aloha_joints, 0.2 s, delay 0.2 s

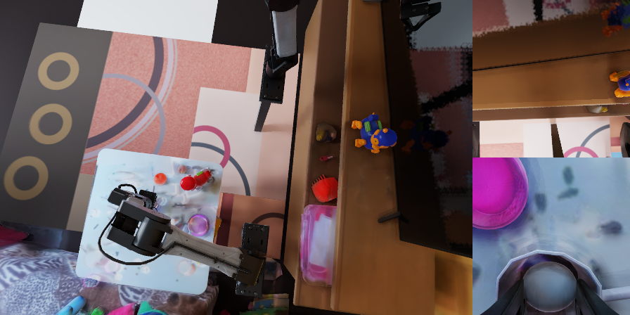R joints 165 164 95 -13 -1 -8, -436 -200 31, -14 1 -99, 12 99 0, 35. L joints 12 77 97 -84 7 11, 274 347 592, 46 -3 -89, -1 -100 3, 98. Camera -74 -136 1091, -2 16 -99, 99 13 0
[0.214, 1.343, 1.697, -1.463, 0.125, 0.186, 1.00, 2.888, 2.870, 1.660, -0.223, -0.021, -0.135, 0.36]

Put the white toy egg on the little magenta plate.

[0.214, 1.343, 1.697, -1.463, 0.125, 0.186, 1.00, 2.887, 2.815, 1.617, -0.234, -0.021, -0.136, 0.31]
